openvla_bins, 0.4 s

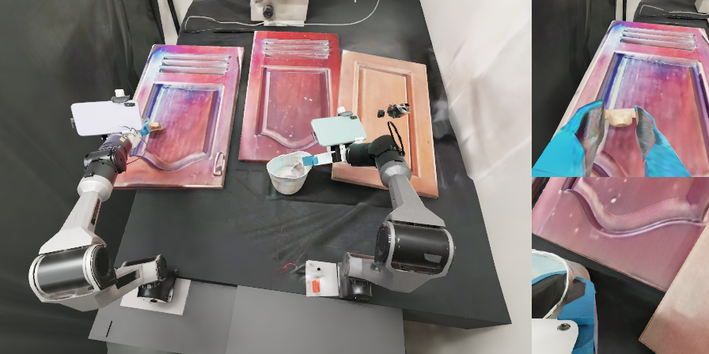R 130 -46 928, -41 -2 91, 90 -17 41, 7. L -383 -173 921, -10 -49 87, 99 -12 5, 24. Camera 883, -1 -48 -88

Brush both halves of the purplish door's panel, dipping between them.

128 128 128 128 128 128 9 128 116 134 128 128 128 0
